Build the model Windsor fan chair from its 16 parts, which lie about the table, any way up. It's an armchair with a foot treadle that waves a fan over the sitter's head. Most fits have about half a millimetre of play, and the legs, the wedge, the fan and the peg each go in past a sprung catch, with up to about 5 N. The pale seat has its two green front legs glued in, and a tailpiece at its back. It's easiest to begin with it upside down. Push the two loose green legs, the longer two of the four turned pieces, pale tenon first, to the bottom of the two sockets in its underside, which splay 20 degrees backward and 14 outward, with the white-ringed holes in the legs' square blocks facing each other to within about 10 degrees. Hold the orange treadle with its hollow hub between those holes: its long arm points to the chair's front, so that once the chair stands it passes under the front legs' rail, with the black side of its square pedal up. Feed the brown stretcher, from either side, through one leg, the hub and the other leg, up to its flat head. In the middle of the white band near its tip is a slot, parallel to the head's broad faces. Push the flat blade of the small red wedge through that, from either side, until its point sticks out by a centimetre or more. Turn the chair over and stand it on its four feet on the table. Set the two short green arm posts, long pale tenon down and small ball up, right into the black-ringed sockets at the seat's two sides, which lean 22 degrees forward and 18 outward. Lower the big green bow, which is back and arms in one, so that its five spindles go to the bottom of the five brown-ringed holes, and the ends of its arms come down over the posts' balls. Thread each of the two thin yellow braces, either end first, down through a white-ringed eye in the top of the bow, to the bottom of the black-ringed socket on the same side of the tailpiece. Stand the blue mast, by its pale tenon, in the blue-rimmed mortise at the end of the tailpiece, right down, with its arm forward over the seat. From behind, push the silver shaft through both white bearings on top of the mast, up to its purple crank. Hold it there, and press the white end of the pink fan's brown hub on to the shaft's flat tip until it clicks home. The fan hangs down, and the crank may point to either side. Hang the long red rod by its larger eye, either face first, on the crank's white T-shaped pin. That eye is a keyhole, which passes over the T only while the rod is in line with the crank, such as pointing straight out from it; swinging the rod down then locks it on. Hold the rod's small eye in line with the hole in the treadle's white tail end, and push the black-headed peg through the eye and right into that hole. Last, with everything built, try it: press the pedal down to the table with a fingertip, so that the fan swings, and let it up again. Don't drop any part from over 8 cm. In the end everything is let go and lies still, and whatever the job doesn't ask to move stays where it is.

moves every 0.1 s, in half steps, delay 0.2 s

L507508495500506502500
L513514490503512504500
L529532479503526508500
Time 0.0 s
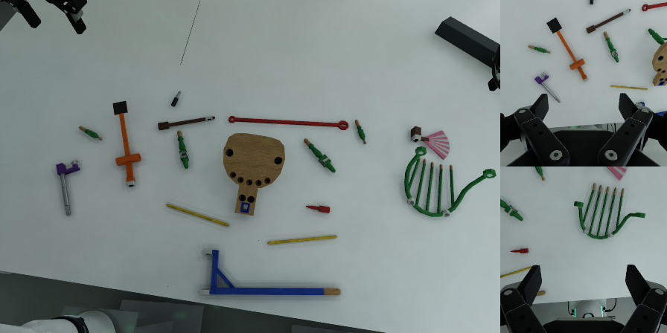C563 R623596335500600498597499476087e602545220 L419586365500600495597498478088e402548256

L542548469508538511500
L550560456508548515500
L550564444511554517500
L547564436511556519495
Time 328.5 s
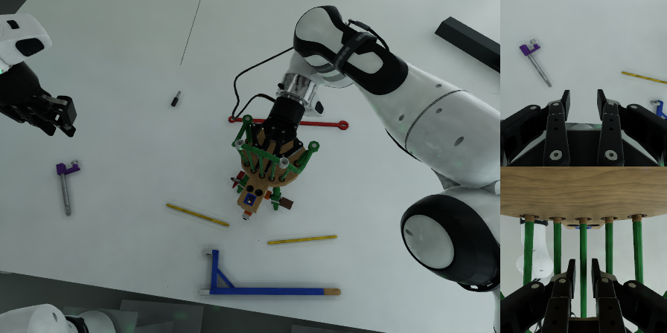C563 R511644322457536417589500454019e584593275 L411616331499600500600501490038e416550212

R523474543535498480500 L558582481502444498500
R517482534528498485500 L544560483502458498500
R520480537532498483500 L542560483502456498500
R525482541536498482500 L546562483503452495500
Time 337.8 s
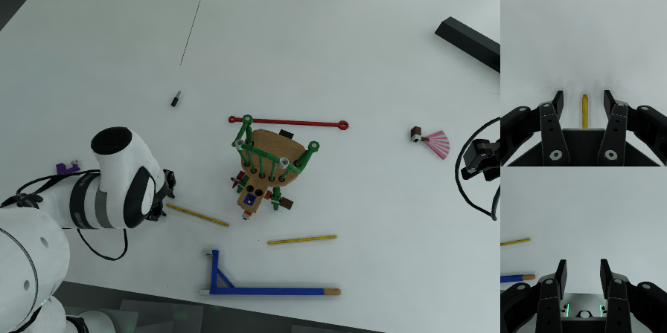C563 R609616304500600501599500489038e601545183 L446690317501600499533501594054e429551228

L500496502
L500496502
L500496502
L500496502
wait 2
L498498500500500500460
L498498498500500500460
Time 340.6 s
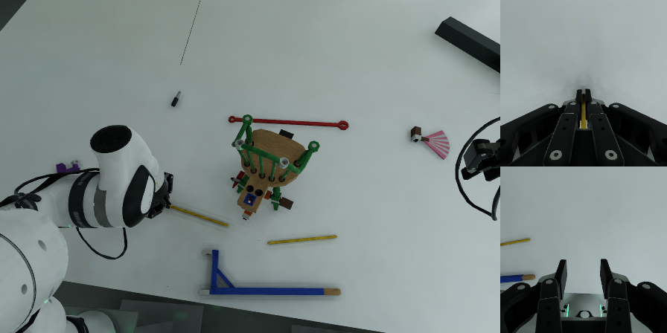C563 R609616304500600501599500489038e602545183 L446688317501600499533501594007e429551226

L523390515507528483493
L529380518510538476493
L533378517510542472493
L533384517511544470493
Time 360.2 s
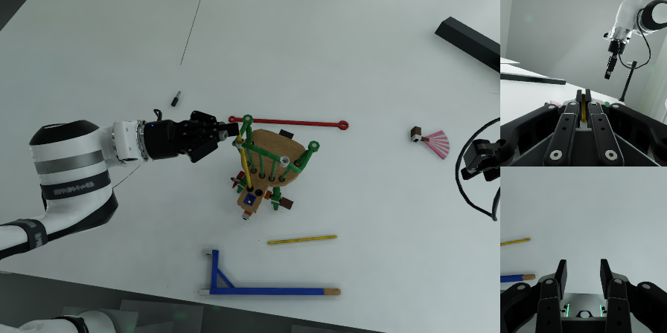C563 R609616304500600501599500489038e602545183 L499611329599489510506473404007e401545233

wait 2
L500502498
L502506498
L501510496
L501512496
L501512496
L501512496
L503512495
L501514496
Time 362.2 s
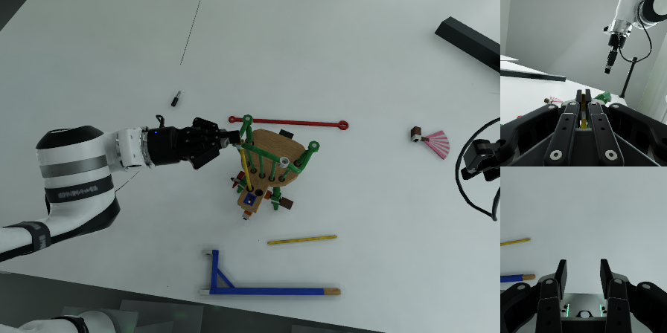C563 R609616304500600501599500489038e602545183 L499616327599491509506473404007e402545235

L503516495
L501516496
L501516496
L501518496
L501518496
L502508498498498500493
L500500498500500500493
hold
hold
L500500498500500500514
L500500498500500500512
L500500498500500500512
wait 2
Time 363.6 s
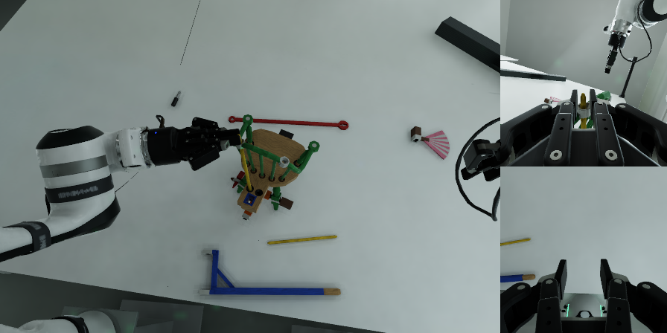C563 R609616304500600501599500489038e602545183 L499616327599491509506473404019e402545235

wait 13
R488508498500506500500 L494498499
R475516496500510500500 L490500500
R450532492500520500506 L477500498
R430544491500528500506 L467502497
R425546490502530500505 L461504494
R423548486502532498500 L452502493498500502500
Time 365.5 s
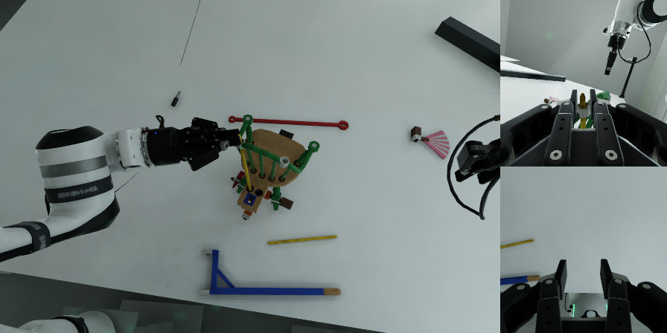C563 R607617304499600500599501485038e601545183 L499616327599491509506473404019e402545235

R423548484502534498500 L444498493497500505500
R422546482502534500500 L442496491495500505500
R420548482504534499506 L438488492489500510505
R418548481504536499506 L438484492482500515505
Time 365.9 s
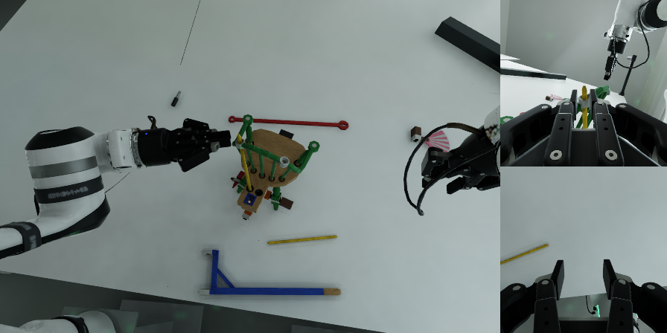C563 R594626302499600499595501467044e599545183 L493617327599492509506474404019e401545233

R420548480504536497505 L440480493479500520500
R418548481504536497500 L441478497477498524500
R418548481504536497500 L441478499476496528500
R420548482504534499500 L443480501474494528500
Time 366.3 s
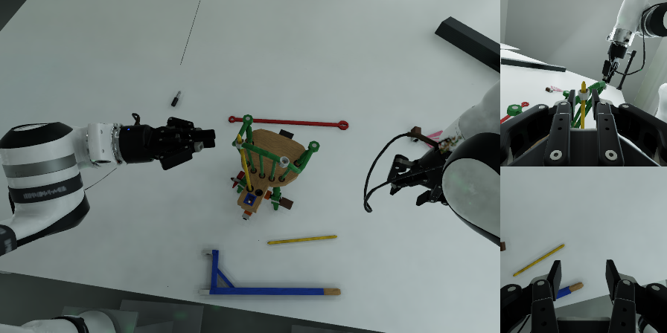C563 R583634301499600499587501451050e597545183 L486616327600499507507469405024e400545227

R419548485502534500500 L444480503474492528506
R419550487502534500500 L444480507474492530506
R417552489502534500500 L445480509474492530506
R416556491500534500500 L445478513474490530500
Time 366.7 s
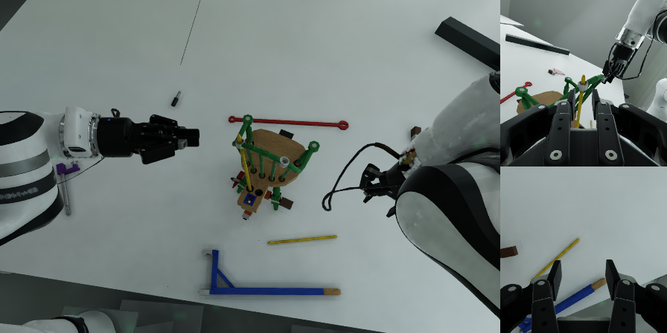C563 R571641298499600500577501436049e595545183 L478614326599514507512460409027e399547218

R412558492500536500500 L446478515474488528500
R412558492500534500500 L446480515476488528500
R410560492498534500500 L446482515476488528505
R410560492498534500500 L446484515476488530505
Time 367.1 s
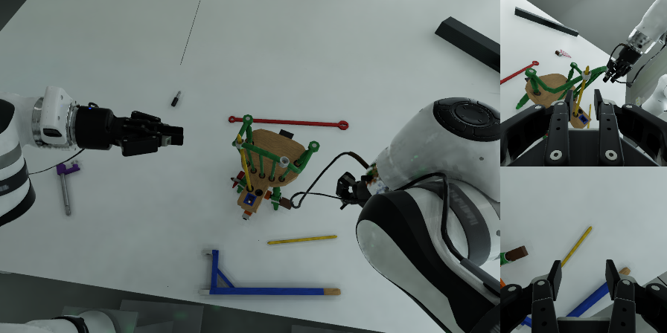C563 R561647296500600501566501424049e593545184 L472612326596528507520453414030e399548211

R410558492498534500500 L448484514476486530500
R410558492498534502500 L450482514476486530500
R406558493498534502500 L451482512478486530500
R408556492498534502500 L453484509478486528500
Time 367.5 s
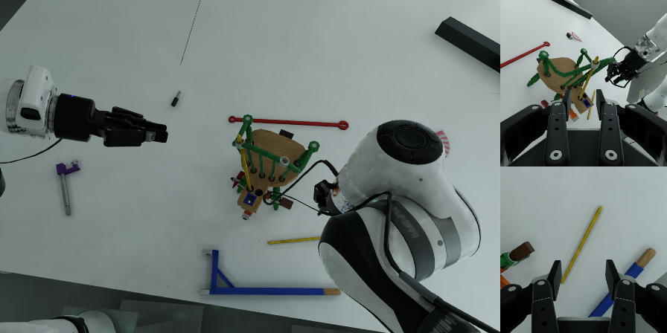C563 R548656294501600502549501413049e590544189 L463611327589544507532447421035e401549207

R406558493498534502500 L453486508478486528505
R404556495498534502500 L451486508478484530505
R404554497498534502500 L453488508478484530500
R405556501498532502500 L449486508477482532500
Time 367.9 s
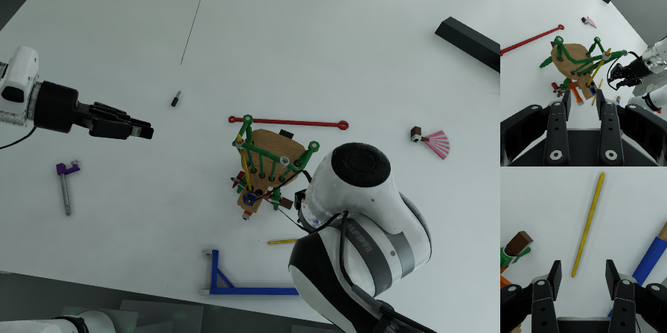C563 R539663291501600502534501406049e588544195 L457610327583556507543446428035e402550206

R408558505498530500500 L446488506477480532500
R424552508498524498500 L453488508480482527500
R437554510498518500500 L447490508481480531500
R449558512498512500500 L440492507479478536500
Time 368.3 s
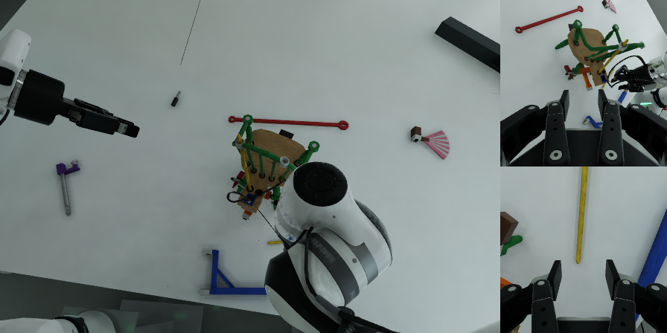C563 R527671288500600502516502401049e586544203 L449610328572569506556447437040e405550205

R464550514 L433494509478474542500
R474542512 L431492511479472544500
R478526512 L429494511479470544500
R480512513 L429498511481468544500
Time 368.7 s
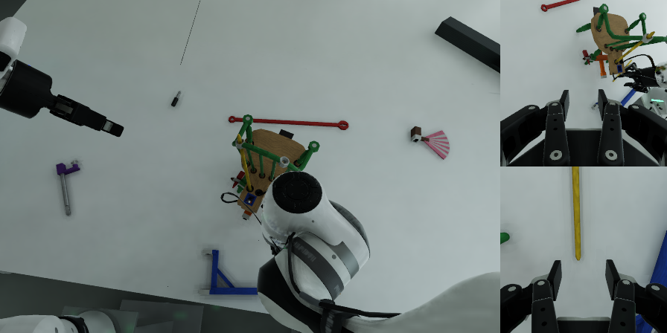C563 R521680288500600501506501400049e585545214 L439611328556582505572454449040e408550206

R482502513 L427500514481468544500
R481498511 L429504513483468543500
R483498511 L431504515485468543500
R483500511 L438506516488470538500
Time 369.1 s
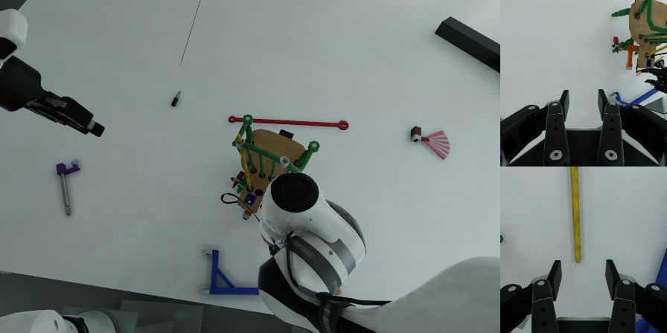C563 R520682288500600500505500400049e585546218 L428612328535593504588468464040e412551207

R485500508 L452504516491476530500
R491502506 L460504516492478524500e502492526
R494504503 L464502516493482521500e498492525
L470502517495484519500
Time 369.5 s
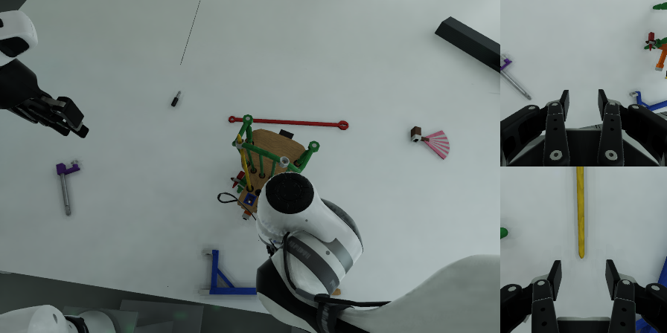C563 R519681289500600501506501400049e585546219 L419613329516599503596485477040e416551208

L477500518494486515500
L479500520496486513500
L485500521498490511500
R504498497 L485500521498490511500
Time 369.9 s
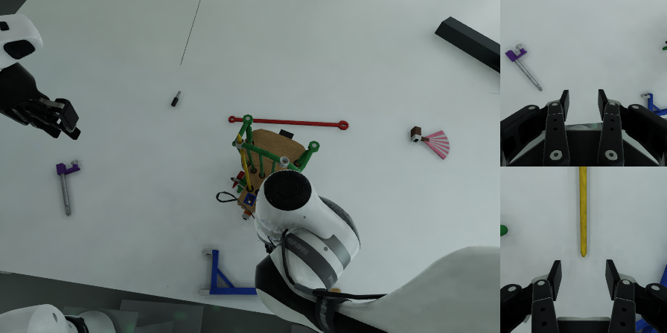C563 R518682290500600500507500400049e585546221 L415614328507600501598493483040e417551209

R504498499 L485500521498490511500
R504498499 L485500523498488511500
R504498499 L489500522499490508500
R504498499 L496498523499494504500
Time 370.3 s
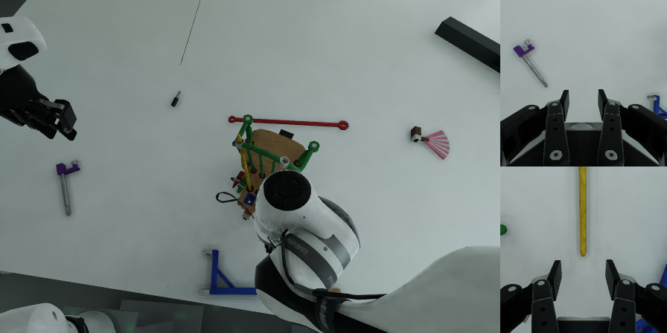C563 R518682290500600500507500400049e585546221 L412615328502600500599498486040e418551209

R504498499 L498496523
R504498499 L499496522
R504498499 L499496522
R504498499 L499496520
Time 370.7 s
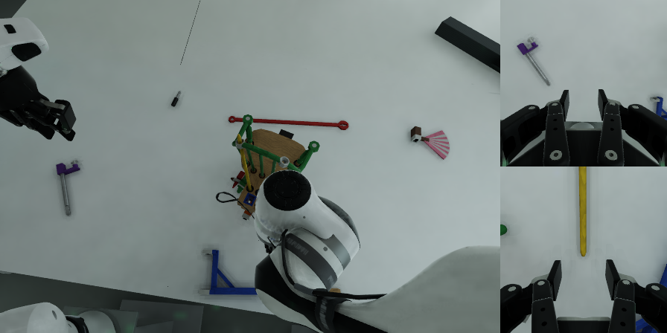C563 R518682290500600500507500400049e585546221 L411616328500600500599500488040e418551210

R504498499 L499496520
R504498499 L501498516
R504498499 L502500510
R504498499
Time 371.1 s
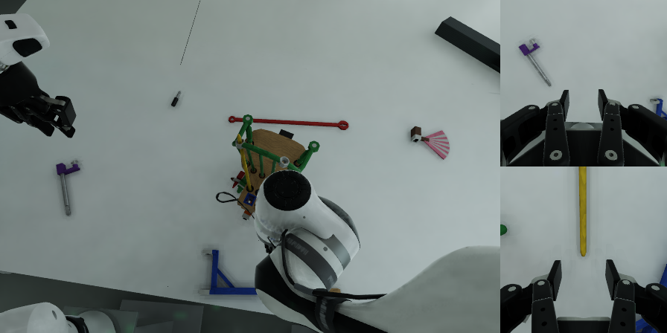C563 R518682290500600500507500400049e585546221 L411615330500600500599500489040e418550211

R504498499
R504498499 L499498496
R504498499 L499498494
R504498499 L499498494
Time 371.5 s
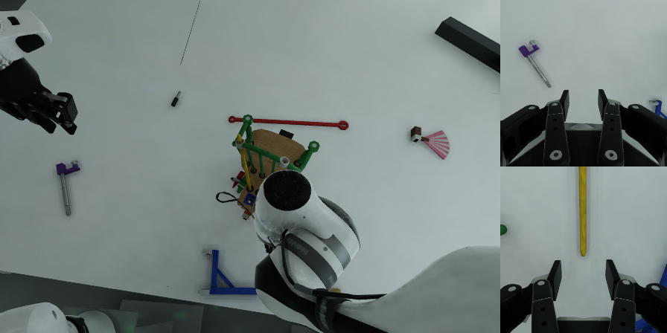C563 R518682290500600501507501400049e585546221 L411615332500600499599500490040e417550213

R504498499 L499498494
R504498499 L499498494
R504498499 L499498494
L499498494
L499498494
L499500494
L499502494
L499504496
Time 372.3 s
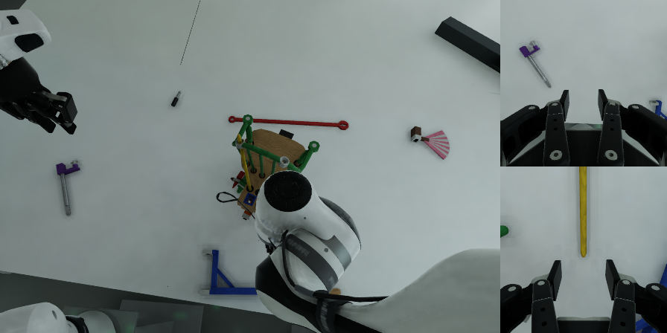C563 R518682290500600501507501400049e585546220 L411615332500600500599500490040e417550213

L499506496
L499506496
L499504496
hold
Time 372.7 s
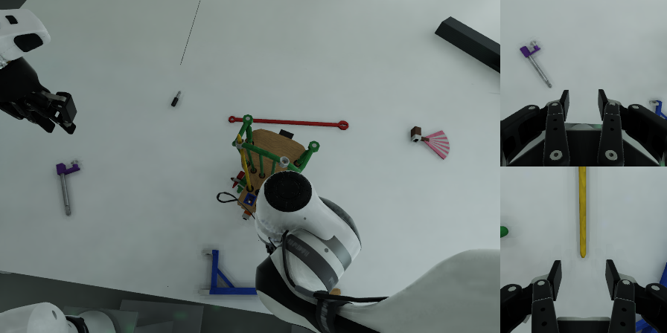C563 R518682289500600501507501400049e585546220 L411615331500600500599500490040e417550213

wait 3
R498506498
R498510498
R498522498
R496530501
R494532501
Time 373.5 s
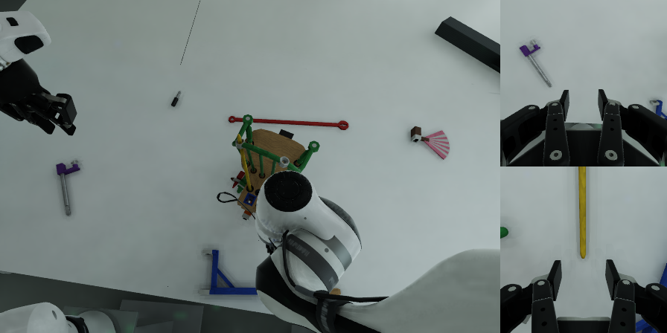C563 R519682289501600501507501400049e585546220 L411615331499600500599501490040e417550212

R488534502
R484538503499498506500
R480540501497498507500
R480538501497500507500
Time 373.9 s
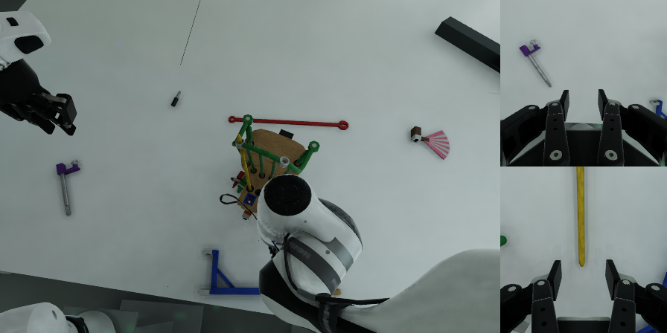C563 R521684289503600502506502400049e585546221 L411615331499600500599501490040e417550212

R478536501497500507500
R476534502497500507500
R476532502497498507500
R476530502499498506500
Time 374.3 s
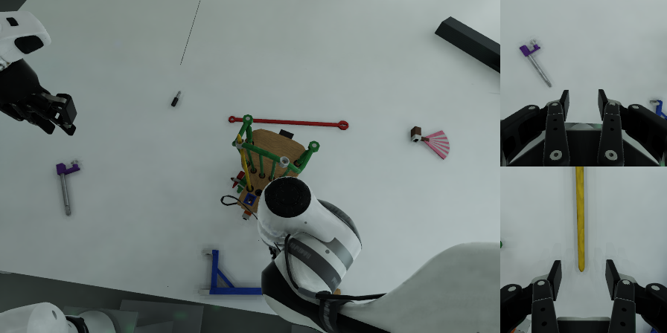C563 R521686289503600502506501400049e585547223 L411615331499600500599501490040e417550212

R476528504499498506500
R476526504499500506500
R478524501497500507500
R478522501497500507500
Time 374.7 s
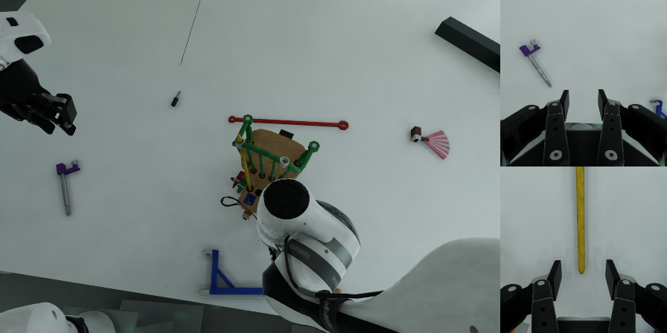C563 R521687289503600502507502400049e585547224 L411615331499600500599501490040e417550212

R478520501497498507500
R478520501497498507500
R480518501497498507500
R484514503
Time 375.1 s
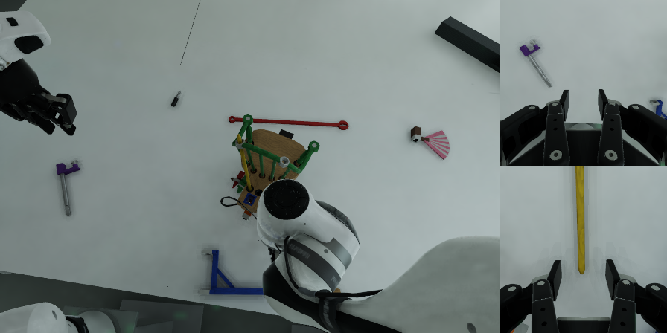C563 R520688289502600502506502400049e585548225 L411615331499600500599501490040e417550212

R488508504
R493500505
R497496505
R500500500
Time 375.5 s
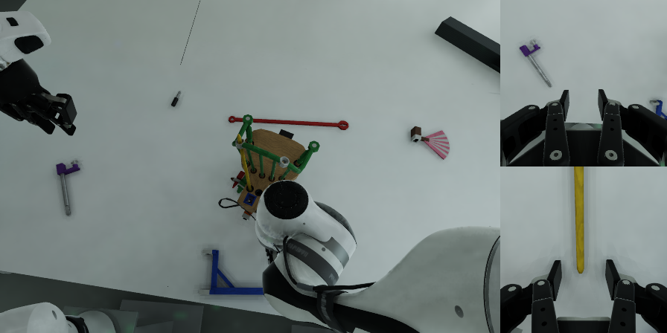C563 R518691289500600500507500400049e585549229 L411615331499600500599501490040e417550212

hold
hold
hold
R500500500500500500460
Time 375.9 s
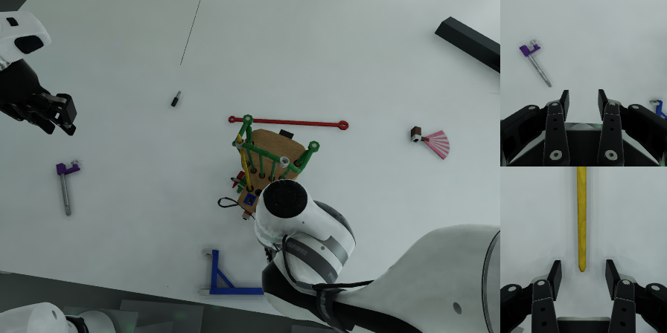C563 R518691289500600500507500400049e585549229 L411615331499600500599501490040e417550212

R500500500500500500460
R502500498500500500460
R505504491498500498466
R507506493498500498481
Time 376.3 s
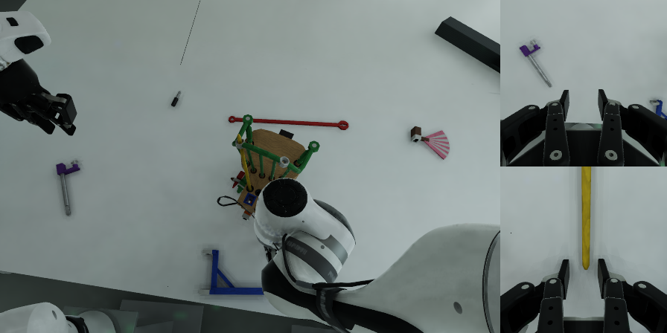C563 R517690290499600501507501400025e585549229 L411615331499600500599501490040e417550212

R507506493498502498492
R507506491498500498493
R507506493498500498493
R507506493498500498493
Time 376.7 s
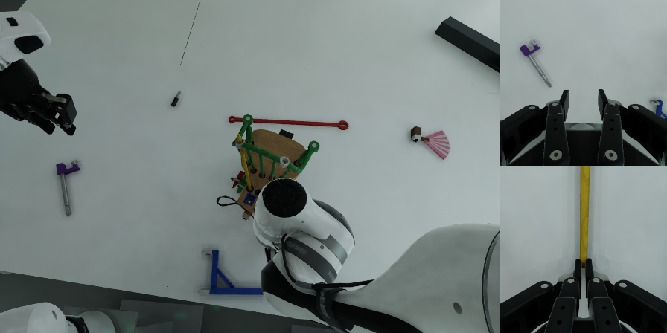C563 R517690290499600501507501400006e585549229 L411615331499600500599501490040e417550212

R507506493
R507506493
R507506493
R507506493
R507506491
R507506493
R507506493
R507506491
R507506491
R507506493
R507506493
R507506493
R507498491
R507488491
R515466494498500502493
R523444494497500505493
R549414502499500516493
R577386510502500526493
R602364520508500535493
R593386514512500522493
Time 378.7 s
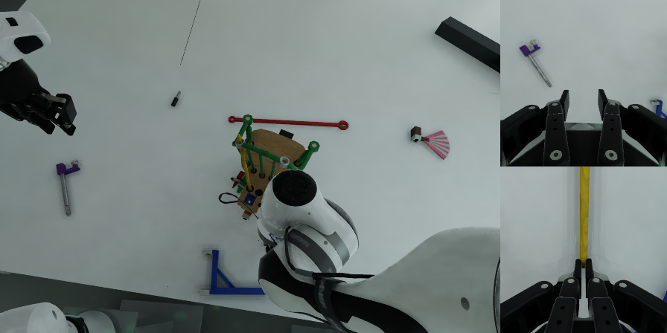C563 R517688290495600497506497400006e585548227 L411615331499600500599500490040e417550212

R593380512513502528493
R580376504510502537493
R578366508506500550493
R577354512506500554493
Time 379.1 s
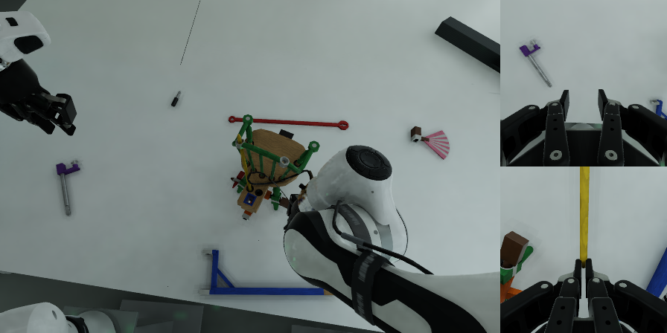C563 R530675294480598497505498400006e587544209 L411615331499600500599500490040e417550212

R569348515507500558493
R553348514507500560493
R541346514508500562493
R529344518508500562493
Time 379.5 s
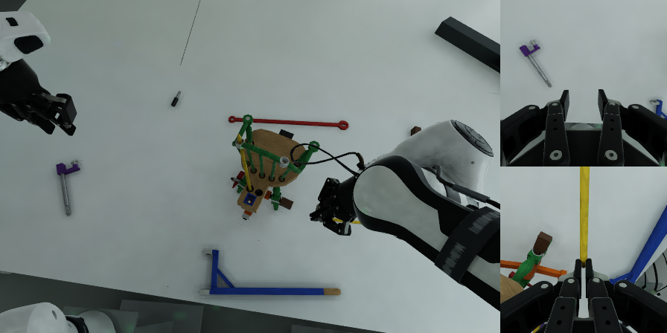C563 R543659298458591496503497400006e592543197 L411615331500600500599500490040e417550212

R524340525508500564493
R517338528508500564493
R511336531508500564493
R503338532508500564493
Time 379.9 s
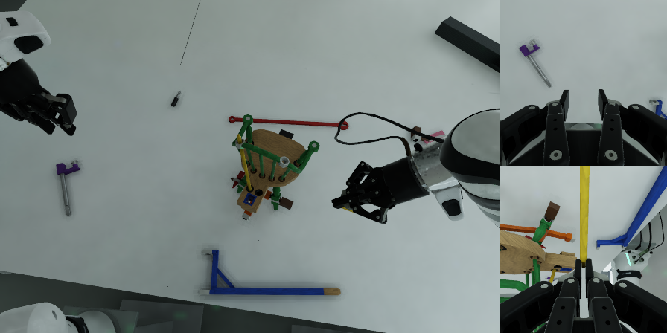C563 R552640301432574496502496400006e597543193 L411615331500600500599500490040e417550212

R498340537508500564493
R490344540508500564493
R487346543508500564493
R481348544508500564493
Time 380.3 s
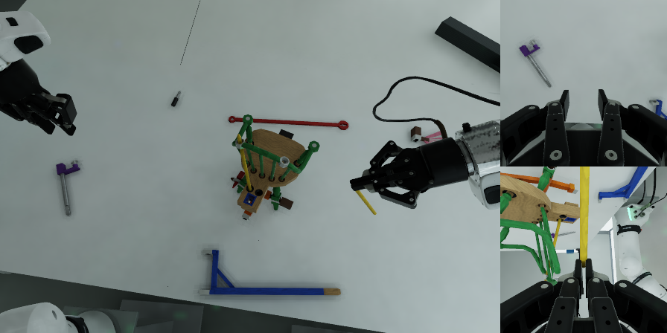C563 R554622303416555497501495400006e600543193 L411615331500600500599500490040e417550212

R479346544510500563493
R472344543510500563493
R466342540510500563493
R457340537510500563493
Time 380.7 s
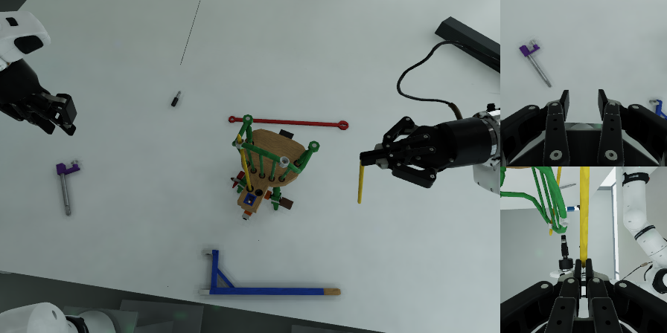C563 R552602308403526498500492400006e602543199 L411615331500600500599500490040e417550212

R453340536510500563493
R446344533508500562493
R444348531505500560493
R455382523506500548493
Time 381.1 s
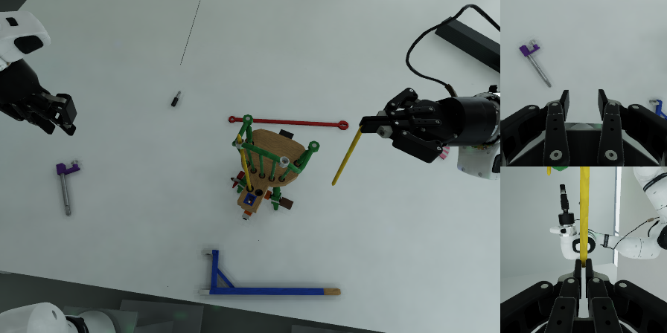C563 R546584314400497499502492400006e603543204 L411615331500600500599500490040e417550212

R466412516508500537493
R478436512508500527493
R487444508510502523493
R493454505511502519493
